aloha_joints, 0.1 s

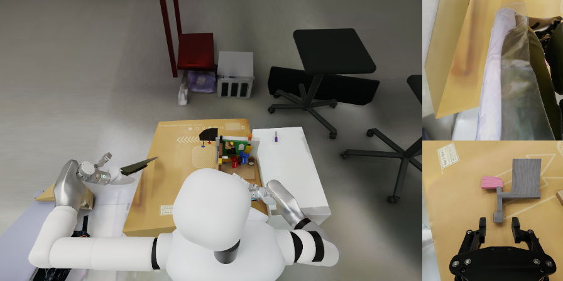R joints 5 35 -33 -93 -53 -41 24, 352 -28 15, 22 84 -49, 92 -35 -18, 37. L joints -38 85 55 -82 -31 0 -66, 384 417 113, 19 -48 -86, 19 -84 51, 70. Camera -160 33 1250, 56 -1 -83, -4 -100 -1
[-0.656, 1.478, 0.952, -1.432, -0.547, 0.007, -1.152, 1.00, 0.079, 0.613, -0.583, -1.619, -0.921, -0.714, 0.419, 0.52]

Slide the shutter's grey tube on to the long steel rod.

[-0.656, 1.478, 0.952, -1.432, -0.547, 0.007, -1.152, 1.00, 0.085, 0.595, -0.596, -1.599, -0.940, -0.712, 0.408, 0.51]
